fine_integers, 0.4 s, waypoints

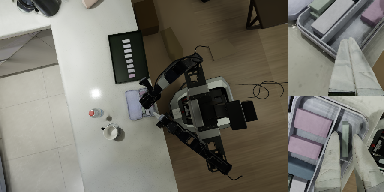R 325 -217 28, 10 -24 -96, -93 -36 -1, 13. L 315 -57 21, 56 -72 -41, -79 -62 0, 0. Camera 389 -92 1234, -2 -9 -100, -97 23 0
32488,-21722,2755,24521,-16942,3369,1318,31539,-5727,2079,20642,-10096,13450,0

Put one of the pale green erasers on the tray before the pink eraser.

32488,-21722,2155,24551,-16966,3164,0,31187,-5461,1304,20792,-10260,13179,0
